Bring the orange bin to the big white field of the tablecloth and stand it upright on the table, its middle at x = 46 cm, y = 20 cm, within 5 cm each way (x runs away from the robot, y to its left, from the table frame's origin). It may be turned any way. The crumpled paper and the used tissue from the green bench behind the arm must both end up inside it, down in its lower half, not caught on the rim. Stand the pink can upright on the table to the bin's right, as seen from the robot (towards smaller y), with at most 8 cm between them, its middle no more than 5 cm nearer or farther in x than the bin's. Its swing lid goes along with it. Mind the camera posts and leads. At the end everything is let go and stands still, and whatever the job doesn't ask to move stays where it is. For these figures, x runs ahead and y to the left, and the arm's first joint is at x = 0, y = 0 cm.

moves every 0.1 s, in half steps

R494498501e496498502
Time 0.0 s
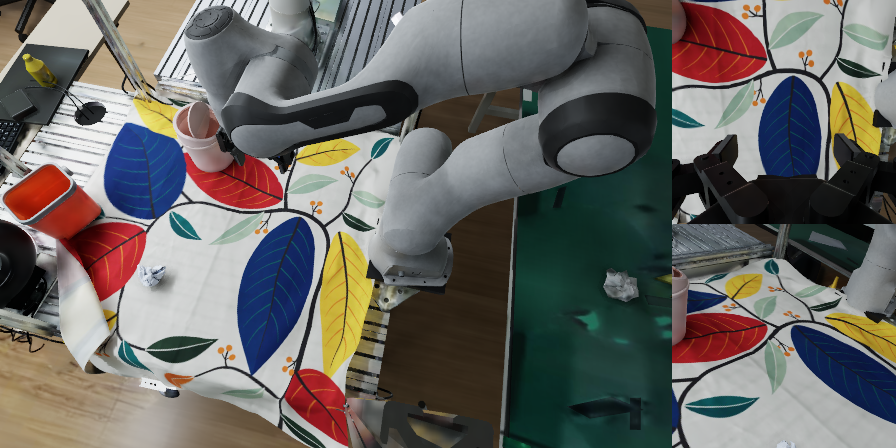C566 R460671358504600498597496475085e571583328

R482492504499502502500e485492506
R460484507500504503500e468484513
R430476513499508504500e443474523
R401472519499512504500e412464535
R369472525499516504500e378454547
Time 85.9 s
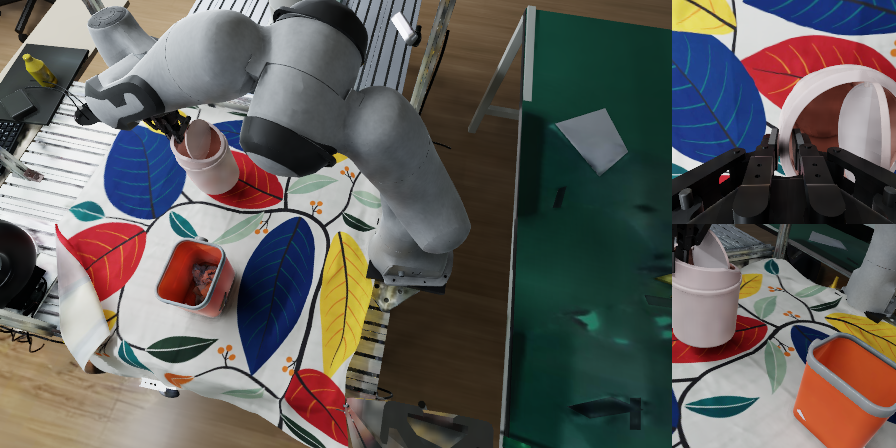C566 R397699398498600499598502478013e488591334

R538486426505504504490
R537486423504504505490
R534484423502506504490
R533484425502506504490
R532484427502506504490
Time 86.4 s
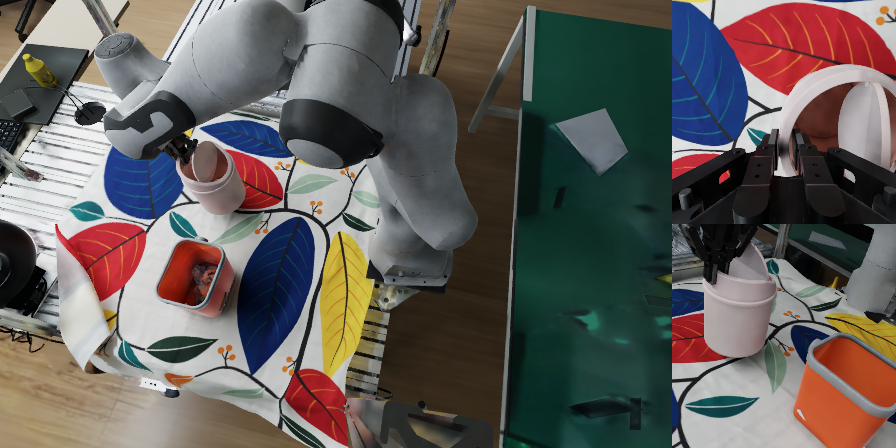C566 R404699380497600501598503478013e501584333

R532484427504506505490
R529486427502506507490
R528488426500506507490
R517488453500506507490
R514502468501506506490
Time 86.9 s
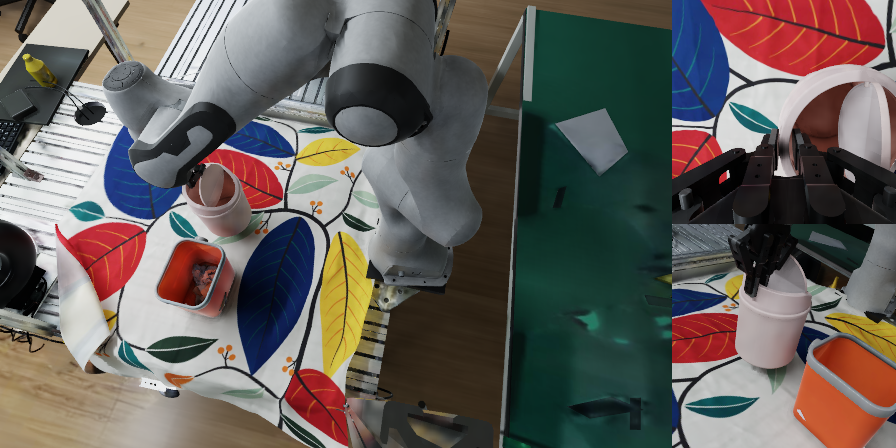C566 R409699365495600500598505478013e512579337

R507514483502506504490
R504522488505506504490
R498514496505506504490
R492514501505508504490
R485512506505508504490
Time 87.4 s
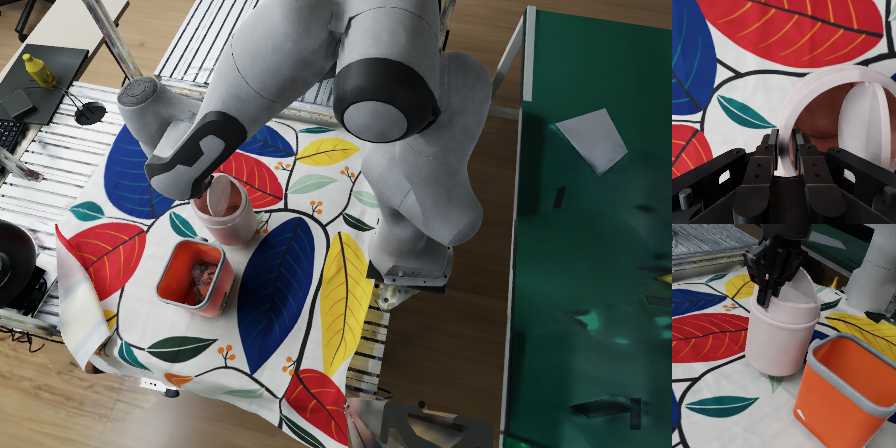C566 R413704361494600500598506479013e513579337

R483514510505508504490
R480516510503508502490
R479518515504508501490
R477520518506506502490
R476522522507504500490
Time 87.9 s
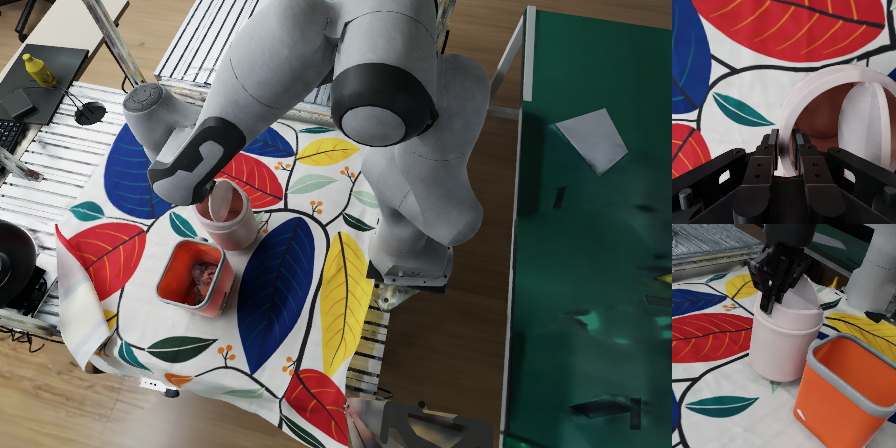C566 R413706359494600499597506477013e512579336

R478522523507504500490
R478516526507504500490
R478510526506504502490
R478504526506504502490
R477502525506504502490
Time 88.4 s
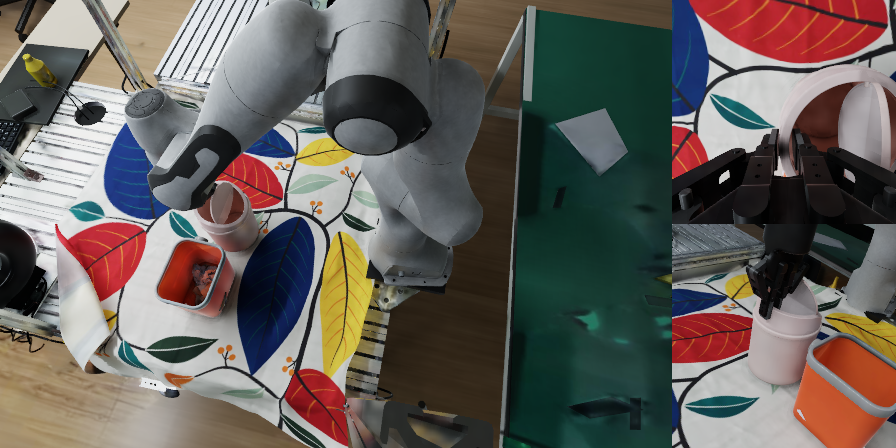C566 R413709359494600499597506477013e510580334

R478502523506504502490
R478502523506504502490
R480502520
R483500517
R484498511
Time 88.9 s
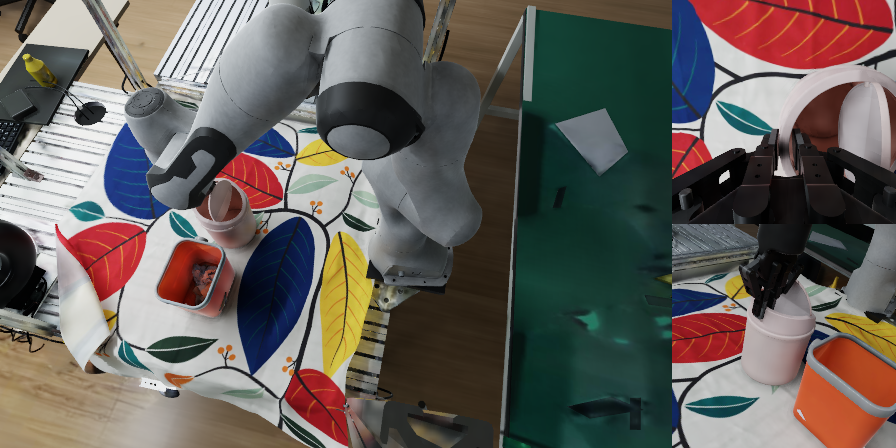C566 R411709362493600502597507475013e508581333

R489498504
R496498499
hold
R504496498
R505496496
R505496496
R505496496
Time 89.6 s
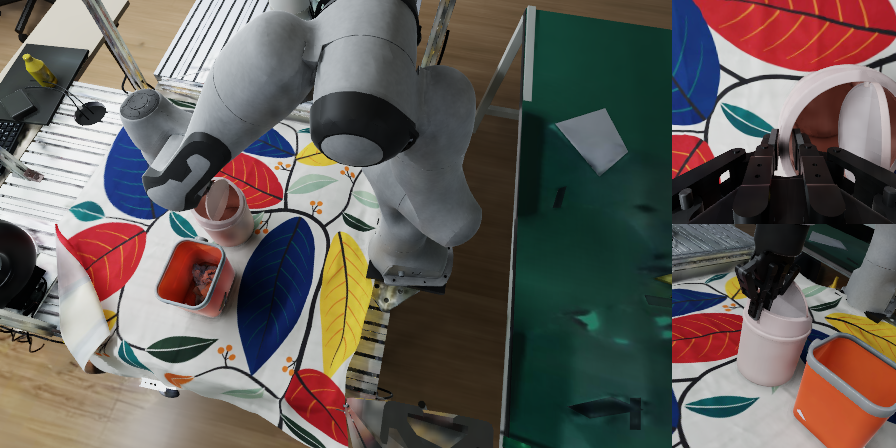C566 R410710363493600503597507476013e507581331

R504496498
R504496498
R503496500
R501496498
R501494498497500500516
R501496498497500500516
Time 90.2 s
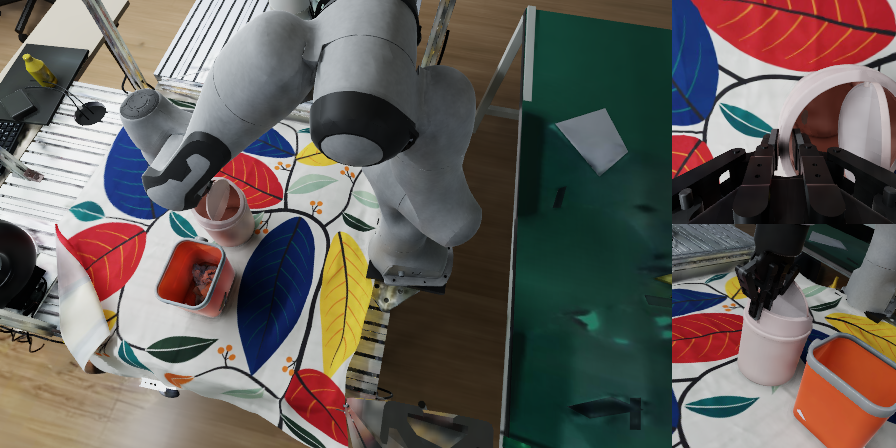C566 R410710363494600503597507476013e507581332

R501496498497500500516
R502498497499500502508
R504500498
R504502498
R506504499
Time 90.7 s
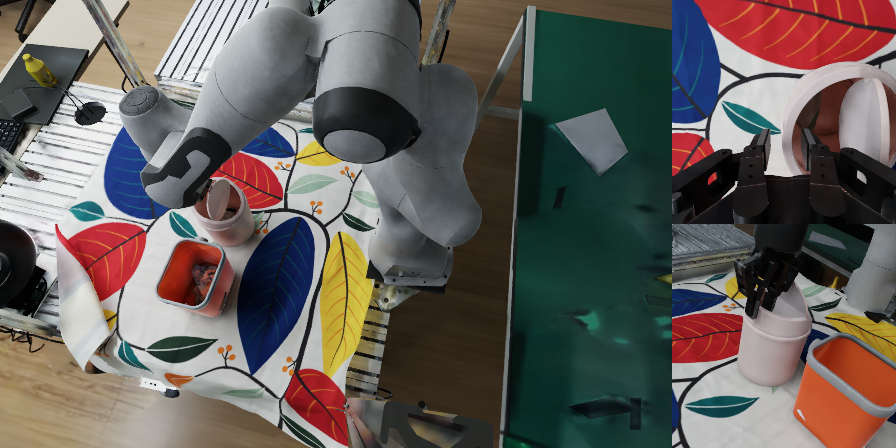C566 R410708362493600502597507475029e507581332

R506506499
R506506499
R506504499
R503504500
R500476500
R500450500
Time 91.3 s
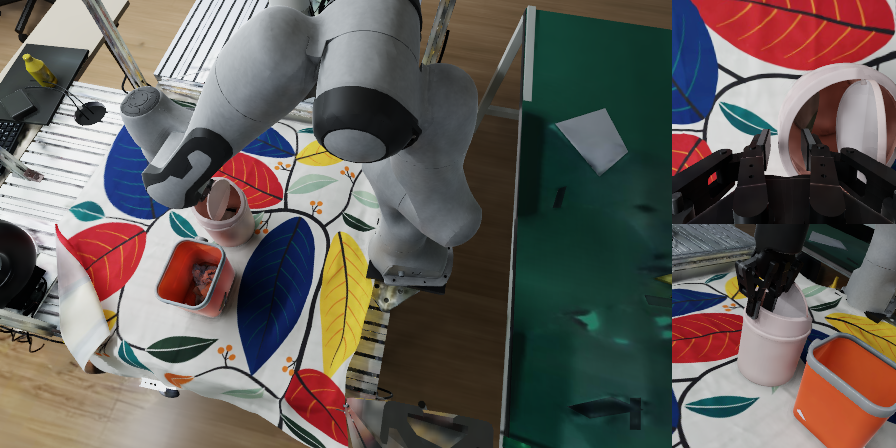C566 R410708363493600502597507476029e509581334

R498416499
R499392494
R499370492
R498358493
R496392495
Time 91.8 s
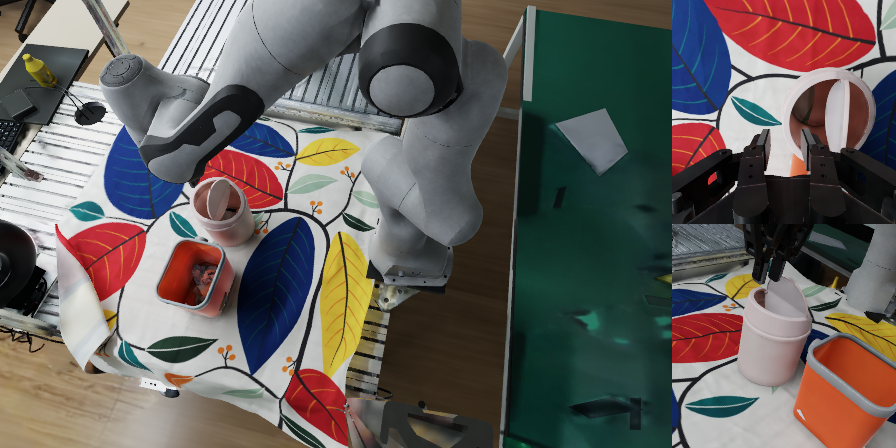C566 R411690363493600501597507478029e521577344

R495432496
R496470499
R494490501507504498500
R493498502508504496500
R493498502507504498500
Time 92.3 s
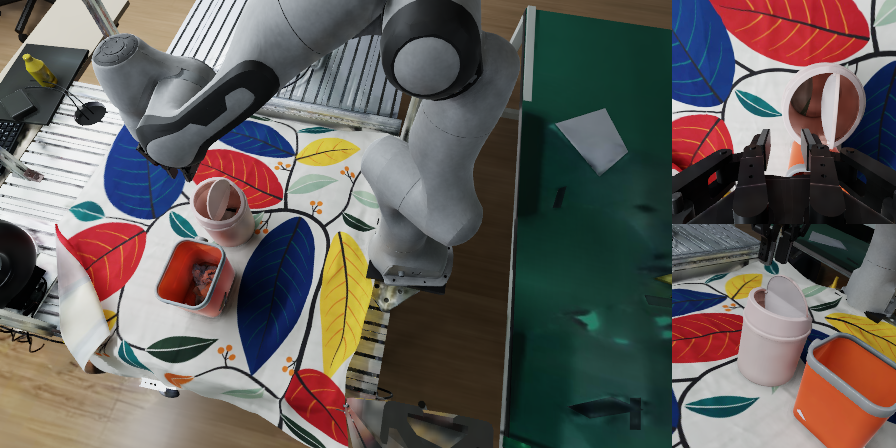C566 R411684362492600499597507477029e526577350

R491496506507504498500
R491498508506502499500
R492498507
R494500505
R498502503
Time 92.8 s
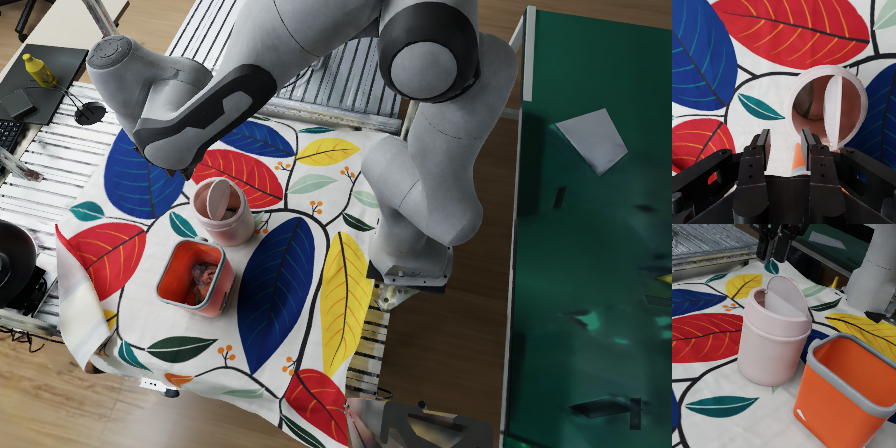C566 R410684362493600502597508476029e525577349

hold
hold
hold
hold
hold
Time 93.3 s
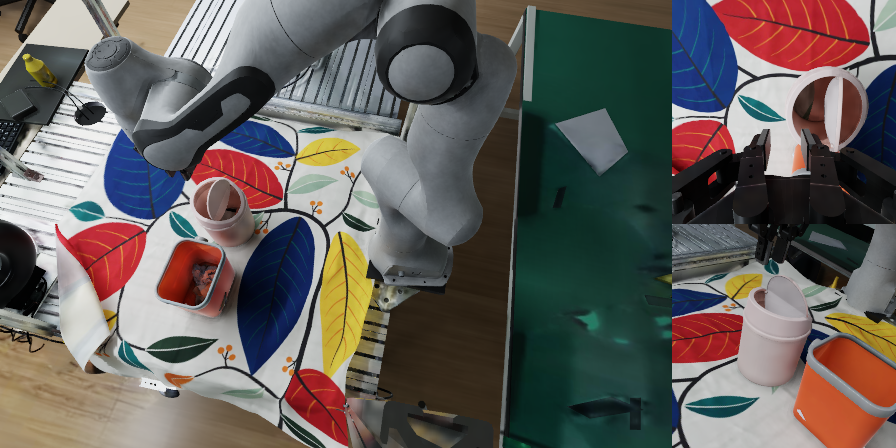C566 R410684363493600503597507476029e525577348

hold
hold
hold
hold
hold
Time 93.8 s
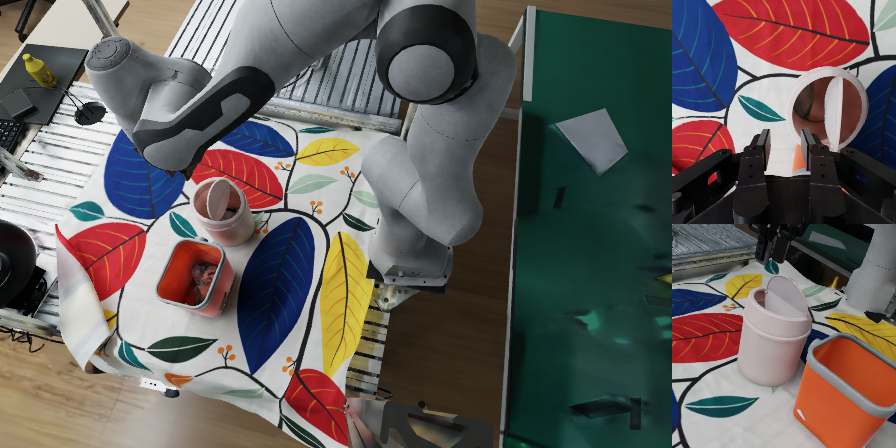C566 R410684363493600503597507476029e525577348

hold
hold
hold
hold
hold
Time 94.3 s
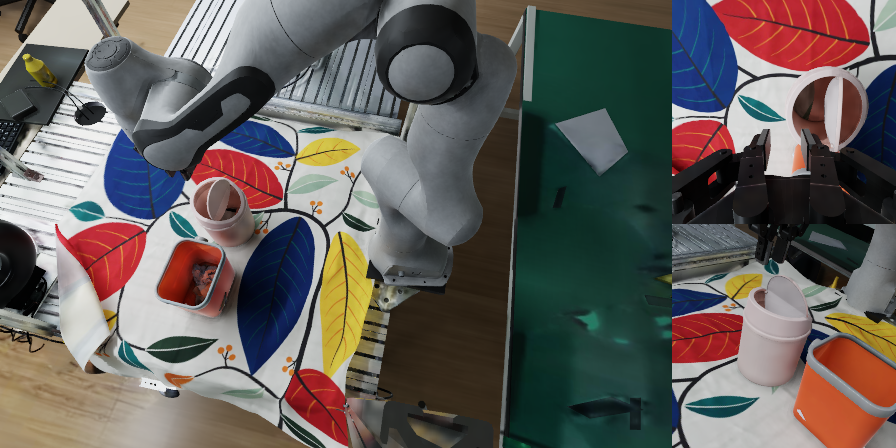C566 R410684363493600503597507476029e525577348

done
